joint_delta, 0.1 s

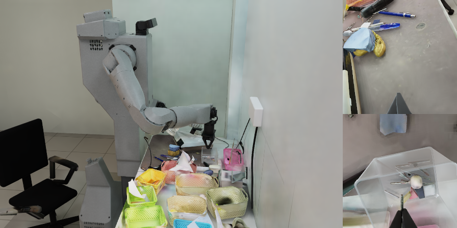R joints -47 -50 72 104 34 27 80, 492 -173 91, -1 -1 -100, 19 98 -1, 1. L joints -43 9 0 -124 -26 -27 72, 200 54 77, 13 -90 -42, -92 5 -38, 0. Camera 461 -1812 883, -10 93 -34, 99 11 0

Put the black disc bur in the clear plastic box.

R487499509499497499497499
